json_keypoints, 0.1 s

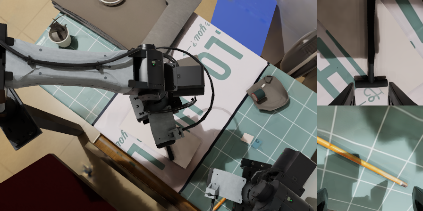R 370 -205 65, 2 1 -100, 76 65 2, 88. L 310 55 74, -7 -24 -97, -96 28 0, 35. Camera 253 -23 822, 9 13 -99, 81 -59 0
{"right": {"points": [367.6, -205.5, 184.8, 328.5, -240.0, 64.0, 410.6, -169.6, 65.8]}, "left": {"points": [318.4, 83.7, 190.6, 283.0, 63.0, 74.4, 336.2, 47.7, 74.2]}}

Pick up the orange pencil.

{"right": {"points": [366.2, -205.2, 184.0, 324.6, -240.8, 64.6, 405.4, -170.7, 63.4]}, "left": {"points": [318.4, 83.7, 190.6, 283.3, 63.0, 74.4, 336.0, 47.8, 74.1]}}
